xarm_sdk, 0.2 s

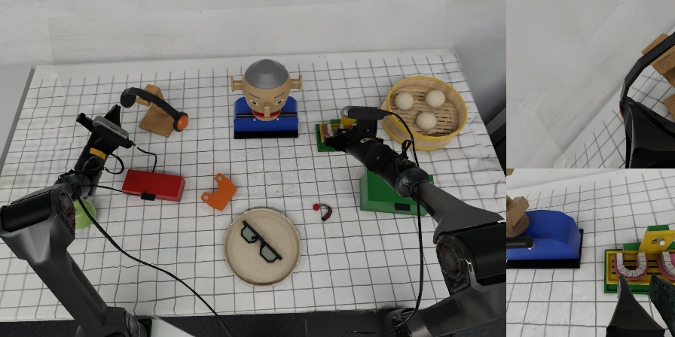R 454 -219 117, 73 14 -67, 3 -98 -18, 25. L 548 372 132, 98 -20 -4, -15 -61 -77, 0. Camera 4 3 857, 44 1 -90, -3 -100 -3
right.set_servo_cartesian([453.6, -219.3, 117.2, -165.3, -46.4, -8.9])
right.set_gripper_position(217)
left.set_servo_cartesian([548.1, 371.8, 131.8, -92.7, -39.1, -99.7])
left.set_gripper_position(0)

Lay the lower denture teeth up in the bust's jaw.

right.set_servo_cartesian([464.5, -232.0, 104.3, -173.9, -51.0, -5.5])
right.set_gripper_position(222)
left.set_servo_cartesian([548.0, 372.0, 131.8, -92.7, -39.1, -99.6])
